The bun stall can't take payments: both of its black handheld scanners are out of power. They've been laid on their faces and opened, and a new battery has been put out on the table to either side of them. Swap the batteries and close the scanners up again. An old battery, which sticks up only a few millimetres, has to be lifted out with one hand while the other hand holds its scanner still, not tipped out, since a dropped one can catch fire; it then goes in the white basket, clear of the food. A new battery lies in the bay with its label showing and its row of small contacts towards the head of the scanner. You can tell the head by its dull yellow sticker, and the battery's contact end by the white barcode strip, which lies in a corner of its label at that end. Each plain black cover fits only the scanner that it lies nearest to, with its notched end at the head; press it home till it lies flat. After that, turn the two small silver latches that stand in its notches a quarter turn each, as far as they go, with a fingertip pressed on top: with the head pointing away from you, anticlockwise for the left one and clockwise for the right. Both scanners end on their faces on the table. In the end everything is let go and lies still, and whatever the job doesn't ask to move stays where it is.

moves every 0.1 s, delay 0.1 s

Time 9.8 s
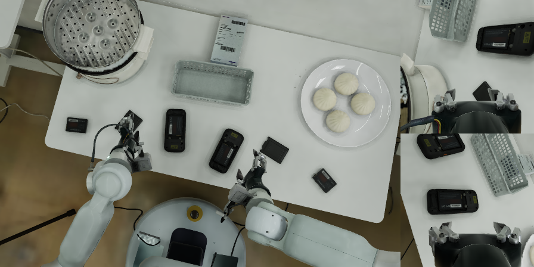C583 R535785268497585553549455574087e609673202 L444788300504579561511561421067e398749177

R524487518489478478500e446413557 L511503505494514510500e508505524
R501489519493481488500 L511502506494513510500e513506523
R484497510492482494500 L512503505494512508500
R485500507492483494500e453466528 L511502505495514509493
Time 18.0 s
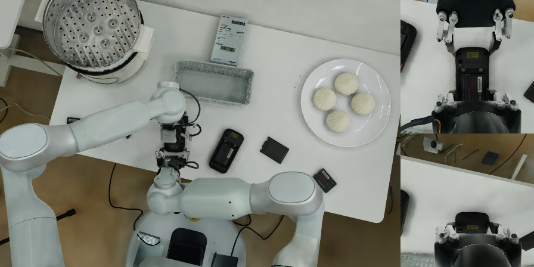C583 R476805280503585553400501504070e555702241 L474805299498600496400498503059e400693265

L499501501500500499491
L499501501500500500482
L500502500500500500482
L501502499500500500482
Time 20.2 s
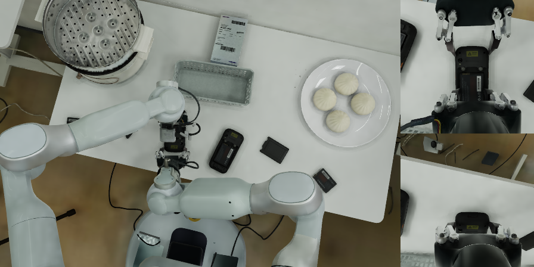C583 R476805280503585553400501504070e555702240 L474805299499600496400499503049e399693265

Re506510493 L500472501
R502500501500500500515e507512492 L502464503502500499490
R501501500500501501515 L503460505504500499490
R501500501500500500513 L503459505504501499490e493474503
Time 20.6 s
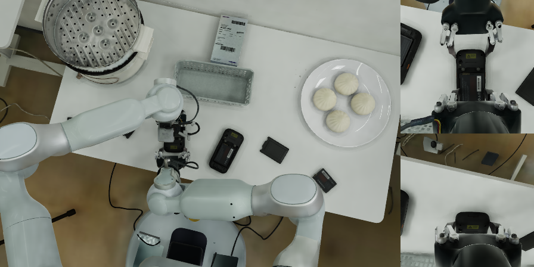C583 R476805280503585553400501504076e556704239 L473795298498600496400498503049e397688266

L508463512503501499490e502473506
Re504510493 L510467522503501500490
Re505511492 L511469526504500500490
R501502498 L507479518
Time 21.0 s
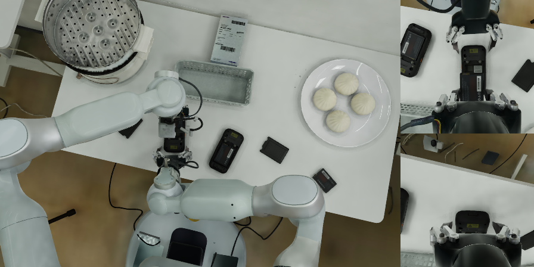C583 R476805280502584553400501503084e557705238 L476782303499600500400499504049e397680268

R501493498 L510489522e515485507
R501486496 L514496529502500500490e524487510
R499481496 L515494539504500501490
R499486498 L509495528503500501490
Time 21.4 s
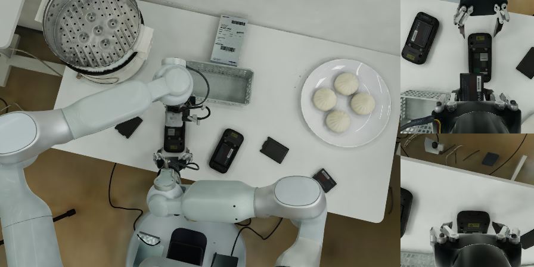C583 R476802279503585553400501504084e559705238 L482779312500600503400499505049e404676270

R506484499497502502500e513499495 L510497527503499500490
R514480499494504503500e521495494 L514498532
R518476502494506504500 L517499536503500500490e531496506
R513482503496504502500 L511499527e522494504
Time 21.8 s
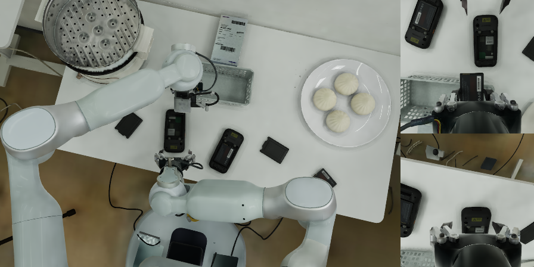C583 R478797277502587548400499506084e562704237 L486778321499600506400499505049e412676272

R520490508495504502494 L507498526
R529496510492506503494 L510498529503499500490
R535497515492508503500 L513498528503499500490
R536498516492508503490e524485492 L505500516
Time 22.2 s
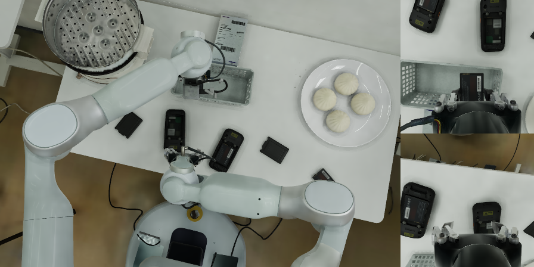C583 R487793279502593538401496515080e571699235 L492779333499600509400499505049e422676274

R537498515491508503491e523484492 L500499507
R537497517493507502494 L497499503
R536498516493507502490 L499498501
R537499514491507502491 L499498501
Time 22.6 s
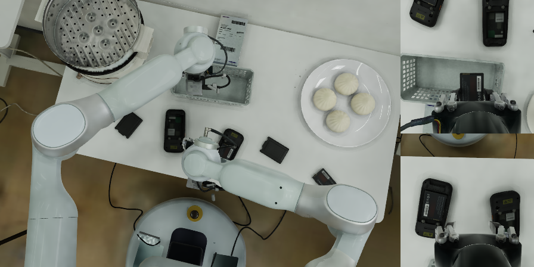C583 R499793282501596527403494524071e579695232 L493779336499600510400499505049e425676274

R536499515492508501493 L499498501
R535498516492508501493 L499498501
R532499512492507501495
R532499513494506500500e505490500
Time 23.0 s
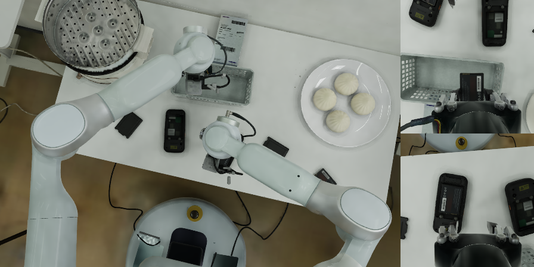C583 R512793287500599512407496535060e583692230 L493779336499600510400498505049e425676274

R524500509495504500500e503490501
R520500508496503499500
R517500506496503500500
R514500505497502500500
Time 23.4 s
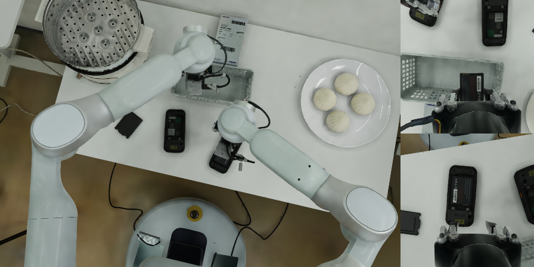C583 R521793290500600504409498542058e584689230 L493779336499600510400498505049e425676274

R511500505498502500500
R510500503 Le501494501
R510500503498501499500e499492503 Le501494501
R510500503497501500500e498491504
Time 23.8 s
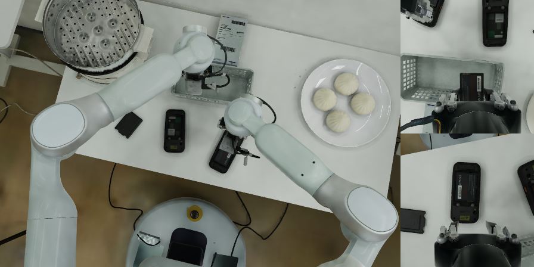C583 R524793291500600501411499545058e585688230 L493778336499600510400499504049e425675274

R510500505
R507501502499500499500
R503501500
hold
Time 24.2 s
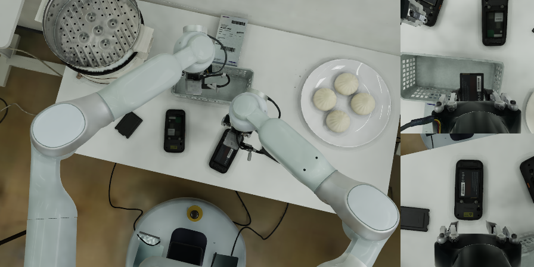C583 R527792292500600499411500546058e584686231 L493778336499599510400499505049e425675274

hold
hold
hold
hold
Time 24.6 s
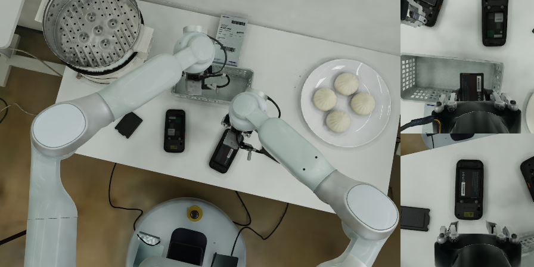C583 R527792292500600498411501546058e584686232 L493779336499600510400498505049e426675274

hold
hold
hold
L501514500
L502527499
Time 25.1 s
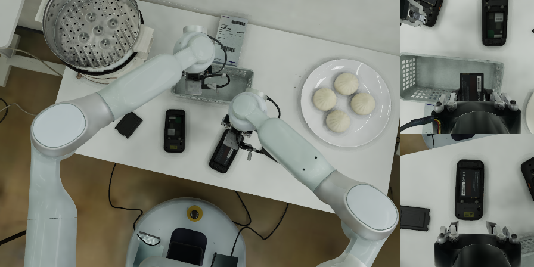C583 R527793292500600498411501546058e584686231 L493778336499600510400499505049e426675274

L499539497
L497541497
L497528499
L497527499
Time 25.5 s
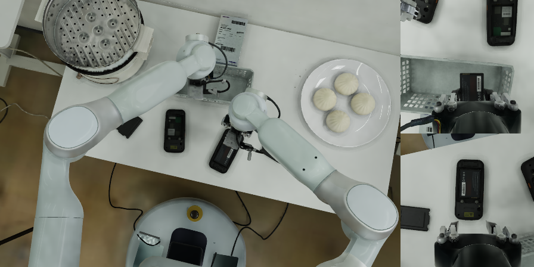C583 R527793292500600498411501546058e584686231 L494791335500599510400499505049e429681273

L498530501
L496531497
L496525498
L498517500
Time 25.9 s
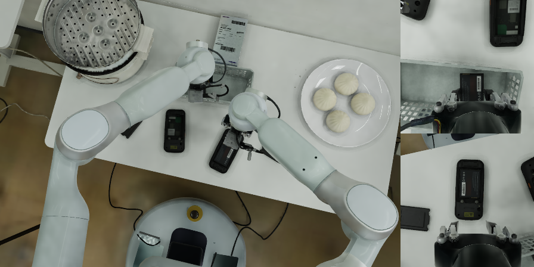C583 R527793292500600498411501546058e584686231 L494801336500599510400499505049e433687272

L498514499
L497509499
L497504499
L498502500500500500516
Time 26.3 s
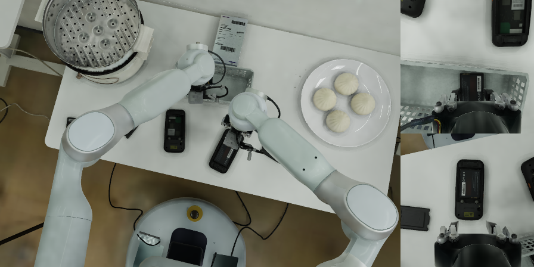C583 R527793292500600498411501546058e584686231 L494805336499599510400499504049e434689272

L498502499500500500516
L498502499500500500513
L498502499
hold
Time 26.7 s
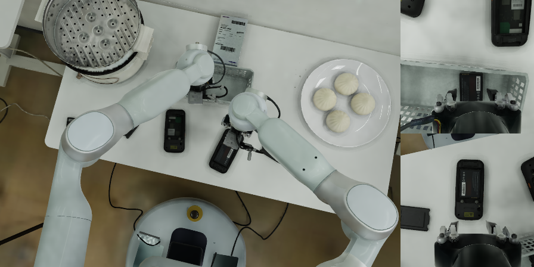C583 R527793292500600498411501546058e584686231 L494805336500599510400499504063e434689272

hold
hold
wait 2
L500487500
L500474500
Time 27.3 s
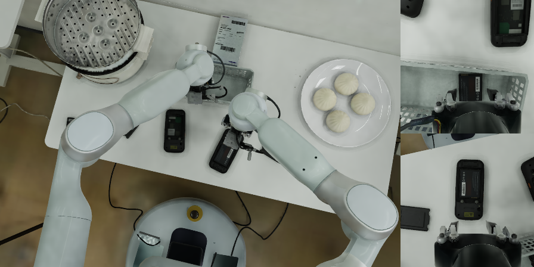C583 R527793292500600498411501546058e584686231 L493806335499600510400499505063e433689272

L502453503
L503442503
L500440496502502499500
L497443489503504498500e463474501
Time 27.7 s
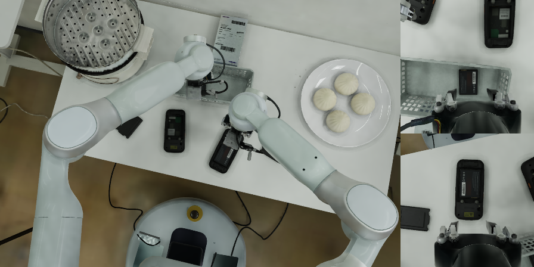C583 R527793292500600498411501546058e584686231 L492789335499600510400498504063e426681273

L491468476504505498500e456486497
L489489470504506497500
L486503462503507498500
L490502475502504499500
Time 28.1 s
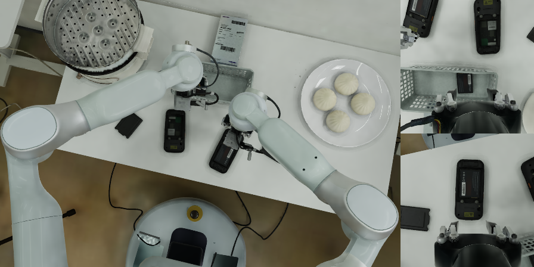C583 R527793292500600498411501546058e584686231 L487778327502599515400501510063e411675272

L492502474502504499500
L489503472504504498500
L484505465504505498500
L491504473502504499500
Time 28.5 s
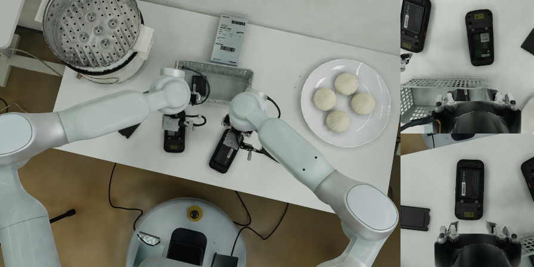C583 R527793292500600498411501546058e584686231 L483779319505598520401502514063e400674269

L497507471501504499500
L500508468503505499500
L499512459503505499500
L501508470502504499500e490511494
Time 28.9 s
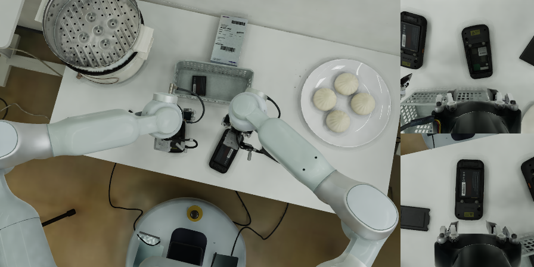C583 R527793292500600498411501546058e584686231 L481782306508597525402503520063e392676266

L502508471502504499508e492513494
L504509469503504499508
L505512460503505499506
L502509471502503500500
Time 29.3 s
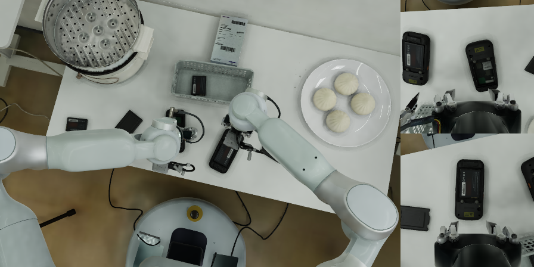C583 R527793292500600498411501546058e584686231 L482785295511595529403503526070e389680264

L502509471502503500506
L504509470504504499506
L505513459503505499500
L503509470501504500500
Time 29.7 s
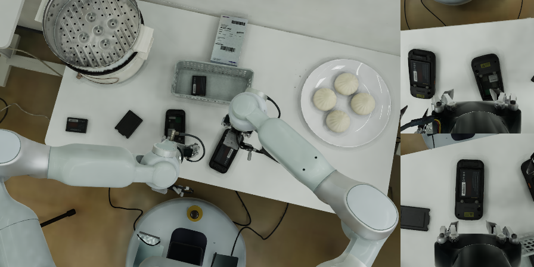C583 R527793292500600498411501546058e584686231 L484788284514593534405503530075e389683263

L512508475501504500505e509516501
L520507478504504499505e518520504
L527510470504505499500
L516507480502503500500
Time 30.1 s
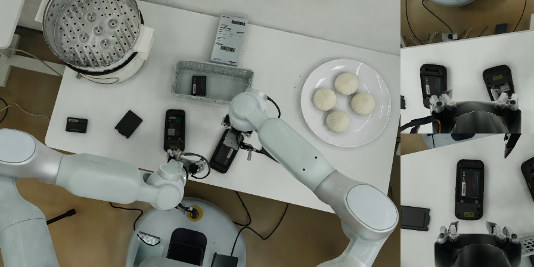C583 R527793292500600498411501546058e584686231 L490791274517591537407502535080e394689264

L519506484502503500505
L525505488504503500500
L528506484503504500500
L521506489503503500500
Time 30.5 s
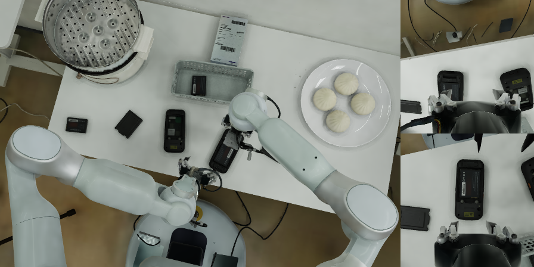C583 R527793292500600498411501546058e584686231 L499793268519590540408502540084e404695266

L517505492503502500500
L513505493
L511504495501501500500e520497505
L509503497502501500500e518494506
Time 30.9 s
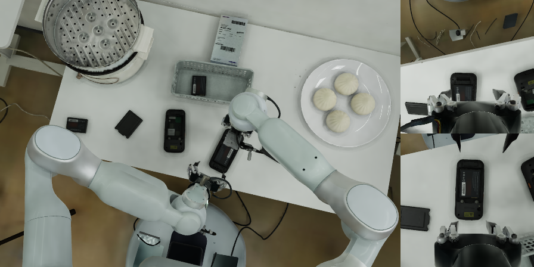C583 R527793292500600498411501546058e584686231 L506795264521588542410501543085e412698267

L507501499
L506501499
L506501499501501501500
L506501498
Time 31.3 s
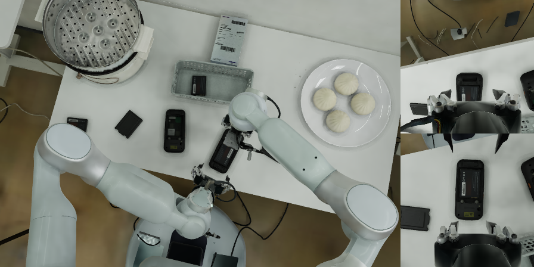C583 R527793292500600498411501546058e584686231 L510795263521587544410500544085e418697269

L506502498502501500500
L503502499e509496503
L499502499e506494503
L499499503
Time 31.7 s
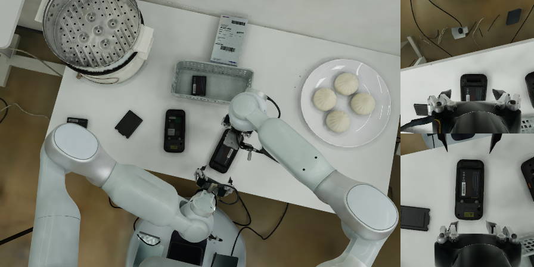C583 R527793292500600498411501546058e584686231 L511796262522587545411500545085e421697269

L500499502
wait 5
R496504489 L499508504
R492507479 L499515507
R488510472 L498520507
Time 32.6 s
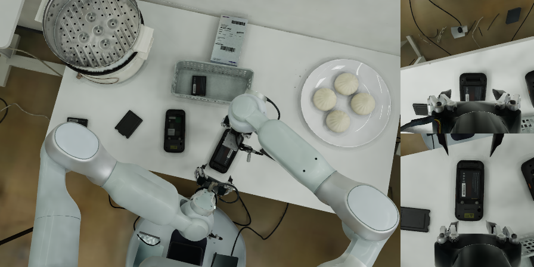C583 R526793290501600499411501546058e585687231 L512797263522587545411499545085e421697269

R488510472 L499520505
R492507481 L499513502
R493506484 L500509501
R494505486e502497499 L501508501
